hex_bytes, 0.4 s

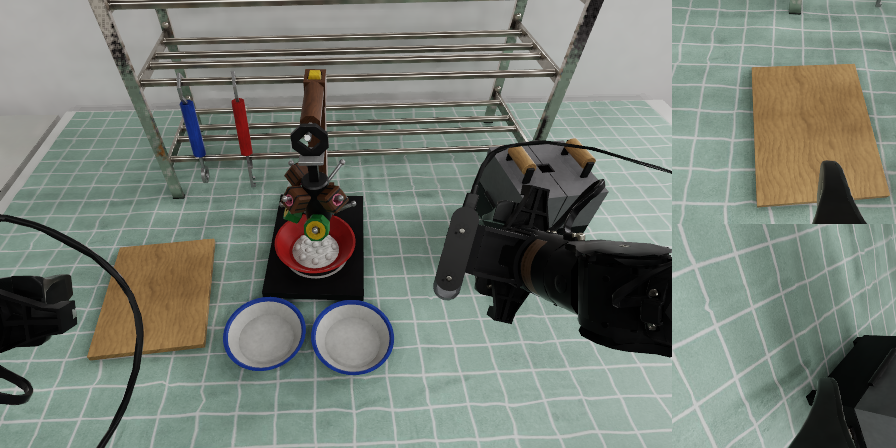R 176 378 329, -7 63 77, 23 -74 63, 49. L -270 313 220, -3 61 79, 100 0 3, 34. Camera 528, 0 72 69, 100 1 0

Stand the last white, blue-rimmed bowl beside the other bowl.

done
